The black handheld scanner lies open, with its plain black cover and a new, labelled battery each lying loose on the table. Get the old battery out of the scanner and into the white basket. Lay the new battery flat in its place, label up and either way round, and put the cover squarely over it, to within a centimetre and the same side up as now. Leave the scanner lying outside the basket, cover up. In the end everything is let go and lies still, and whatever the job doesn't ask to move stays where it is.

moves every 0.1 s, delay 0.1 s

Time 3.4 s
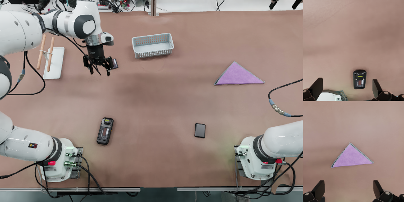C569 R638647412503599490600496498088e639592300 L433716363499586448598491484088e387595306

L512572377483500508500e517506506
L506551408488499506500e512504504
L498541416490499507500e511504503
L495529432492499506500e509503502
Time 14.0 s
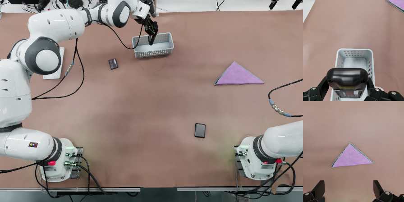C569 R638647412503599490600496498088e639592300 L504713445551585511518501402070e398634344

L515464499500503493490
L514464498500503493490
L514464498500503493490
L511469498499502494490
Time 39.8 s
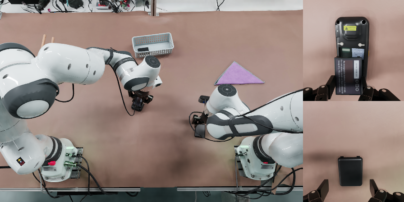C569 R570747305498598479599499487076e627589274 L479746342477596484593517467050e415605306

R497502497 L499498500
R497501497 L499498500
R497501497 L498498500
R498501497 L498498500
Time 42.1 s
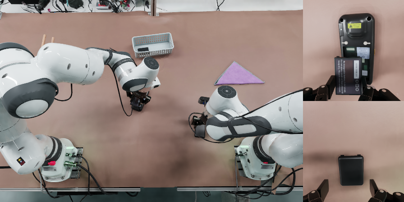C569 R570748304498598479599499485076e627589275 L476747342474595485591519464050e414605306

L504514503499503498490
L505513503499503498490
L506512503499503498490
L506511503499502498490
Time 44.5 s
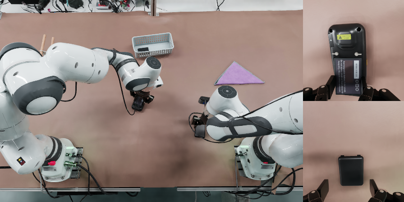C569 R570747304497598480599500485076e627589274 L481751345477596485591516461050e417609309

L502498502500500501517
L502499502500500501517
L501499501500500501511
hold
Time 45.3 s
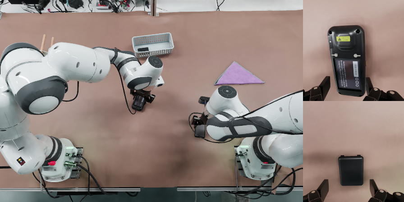C569 R570747304497598480599500485076e627589274 L482751346476596484591517461067e418609309

hold
hold
R500507497
R501513493
R501521493 L499495499
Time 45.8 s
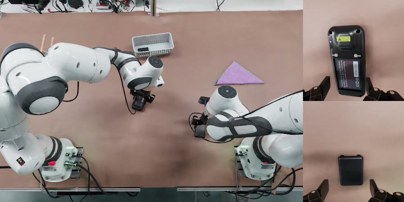C569 R570748304498598480599499485076e627589275 L482751346476596484591517461067e418609309

R500528495 L499490499
R499529497 L499482499
R497526497 L500477499
R496522497 L500474499
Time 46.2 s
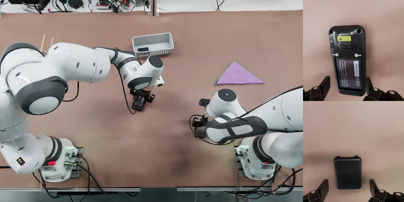C569 R572753303498598480599499485076e623590280 L481749346475596484591517461067e418609309

R494517499 L500474498
R492512500 L500477497
R491509501 L500480496
R491508501 L500482495
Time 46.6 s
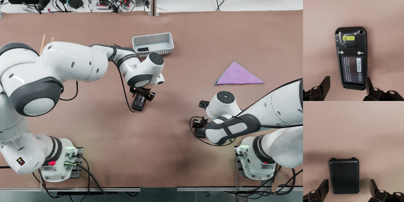C569 R572756302499598480599498486076e620591284 L481745347475596485590518461067e416607308

R491508502 L500483495
R491509502 L500483494
R492509501 L500486494
R492508501 L501488494
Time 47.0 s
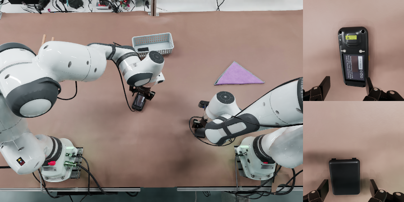C569 R572757302499598480599498485076e619591285 L481742347474596486590519461067e415606307

R492507501 L501491493
R492507501 L501492493
R492506502 L501493493
R493506501 L501493493
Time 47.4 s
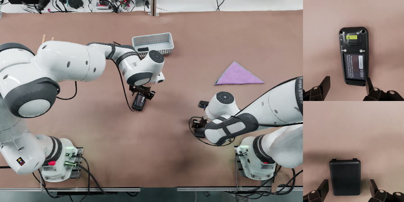C569 R571757302498598480599499486076e618592286 L481741347474596486590519461067e415606306

R495505500 L501493493
R497503500 L500494494
L499497496
L497499498
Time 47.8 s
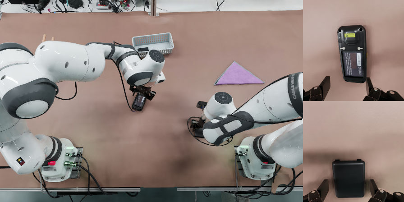C569 R570759302498598479599499485076e616593290 L482739346475596485590517461067e414605306

R501498501 L497502499
R501498500 L497502499
R501498500 L499502500
R502498500
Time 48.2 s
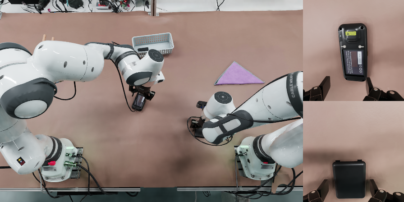C569 R570759302497598479599499485076e616593290 L481739345475596484591517461067e414604305

R502498501
R502498501 L502500501
R502498501 L502500501
R502498501
R502498501
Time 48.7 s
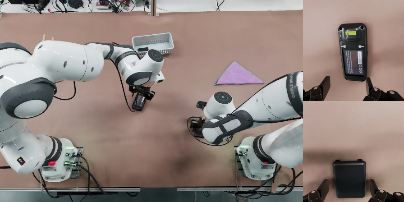C569 R569759302497598479599499485076e616593290 L481739345475596484591517461067e414604306

R502498501
R502498501
R503499500
R503500499
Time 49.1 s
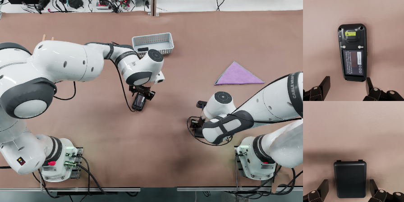C569 R569758302497598480599500485076e616593290 L481739345476596484591517461067e414604305

R502500499
hold
hold
hold
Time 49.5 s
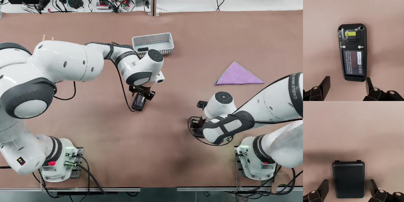C569 R570758302497598480599500485076e617593289 L481739345476596484591517461067e414604305

R500500499499500501460 L492498502
R500500499499500501460 L484496504
R500500499499500500460 L471492508
R500500500500500500460 L461488511500500498500
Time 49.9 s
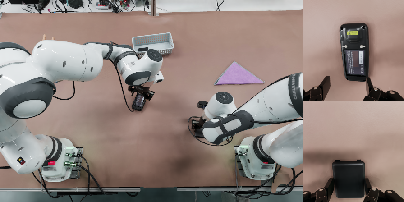C569 R570758302497598480599500485058e617593289 L479739346476596484591517461067e412604305

R500501499499500500460 L455485512
R500501499499500500460 L452484512500499497500
R500492500499500500460 L451483511500499496500
R499484500 L453484510499499496500
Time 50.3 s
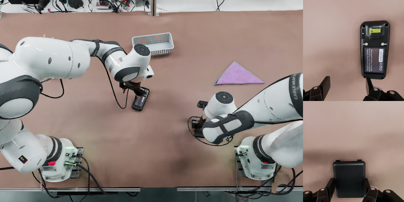C569 R570758302497598479599500485056e618592288 L466735350478596483591514462067e404598302

R491472504 L453485509499499496500
R483463509501501500490 L454485509499499497500
R473464516 L455485509500499497500
R465469520502503500490 L456485510500499496500
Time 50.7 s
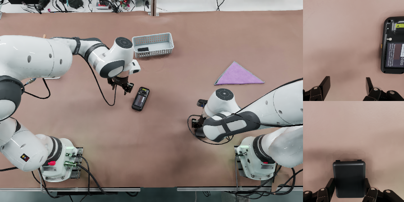C569 R568752302497597477599500485056e621591283 L453732353481596482592511462067e397594298

R460479523502503500490 L457485510500499496500
R457488523501504499490 L456484510499499496500
R455494523499504499490 L456484510499499496500
R452499522498504499490 L457484510499500496500
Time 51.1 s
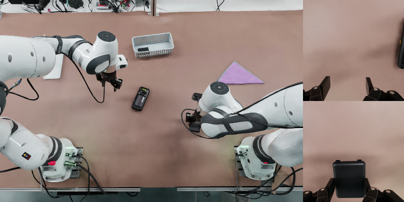C569 R557744309495598482598501482056e624590280 L438728357485597481593507463067e389591292

R450503521497503499490 L457484510499500496500
R448505522497503499490 L457484510499499497500
R448506523496504499490 L457484510499499497500
R449506524496504500490 L457483509499499497500
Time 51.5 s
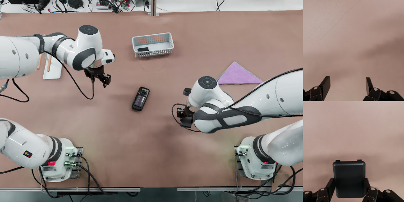C569 R544742314495598482598501480056e620592287 L424724361489597480593504464067e384589288

R450506526497504499490 L460483508498499497500
R451506527497504499490 L462484507498499497500
R451507527498504499490 L475487503
R450508526498504499490 L487491501
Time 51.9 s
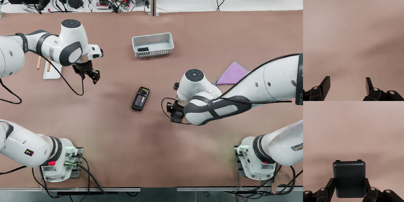C569 R532740321494598481597502477056e615595297 L412721364492598480594501465067e380589285

R450509525498504498490 L497494498
R451510525498504498490 L501496498
R451511526499504498490 L501496498
R452512528499504498490 L501496498
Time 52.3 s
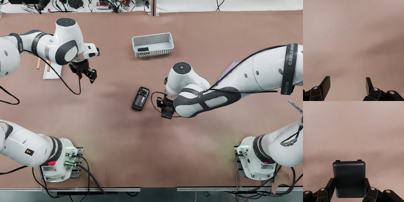C569 R520738326493598480597502474056e610598303 L411720364492598479594500465067e379588283

R452513529500504498490 L502496499
R452514529500504497490 L502496500
R453515530500504497490 L502496501
R453516530500504497490 L502497502
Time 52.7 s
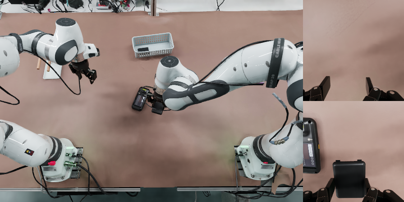C569 R507736331492598479596502471056e604603309 L411720363492597479594500465067e379588283

R453518531501504497490 L501498503
R455520531501504497490 L500499503
R466522526501503497490 L500500502
R470524524501503497490
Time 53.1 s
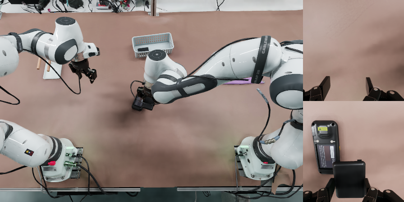C569 R493735337490597479595502469056e598610314 L412719363492597479594500465067e379588283

R474526523502503496490
R476526523502503496490 L500502500
R479525521502503496490 L500502501
R483528519502502496490 L500502501
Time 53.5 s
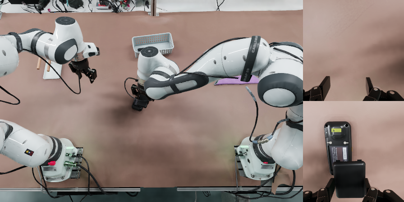C569 R487735340490597478594502467056e594615316 L412719363492597479594500465067e379588283

R488530517503502496490 L500502501
R491532516503502496490 L500502501
R492532515503502496490 L500502501
R493531514503502496490 L500502501
